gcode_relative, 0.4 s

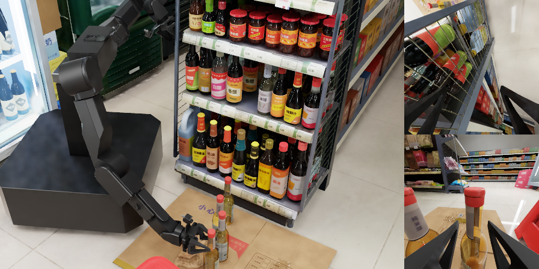R 493 -449 184, 94 -33 4, -33 -94 0, 55. L 264 296 662, 55 -1 -83, -58 72 -39, 99. Camera 582 -1615 1467, -8 82 -56, 99 10 0

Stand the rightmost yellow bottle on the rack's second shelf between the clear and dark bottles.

T1 G91 G1 X-0.2 Y-0.7 Z0.3 A0.0 B0.0 C0.0 S56.2
